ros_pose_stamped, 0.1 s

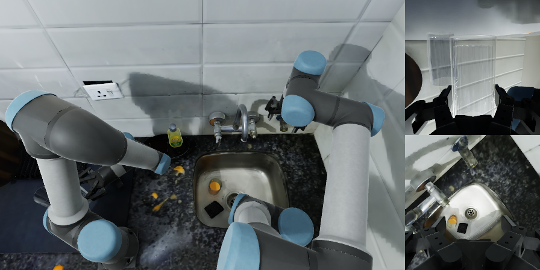R 332 -316 312, 1 -2 -100, -66 -75 1, 85. L 196 465 103, -57 82 0, -82 -57 0, 57. Camera -137 -1 1042, 52 -3 -86, -6 -100 0
right_pose: {position: {x: 0.3318, y: -0.3156, z: 0.3118}, orientation: {x: 0.936, y: -0.353, z: 0.006, w: 0.009}}
right_gripper: {position: 0.0849}
left_pose: {position: {x: 0.1962, y: 0.4655, z: 0.1026}, orientation: {x: -0.628, y: 0.328, z: 0.626, w: 0.326}}
left_gripper: {position: 0.0571}

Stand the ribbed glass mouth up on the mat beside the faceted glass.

right_pose: {position: {x: 0.3317, y: -0.3156, z: 0.3117}, orientation: {x: 0.936, y: -0.353, z: 0.006, w: 0.009}}
left_pose: {position: {x: 0.1959, y: 0.4661, z: 0.0932}, orientation: {x: -0.627, y: 0.328, z: 0.627, w: 0.326}}
left_gripper: {position: 0.0398}
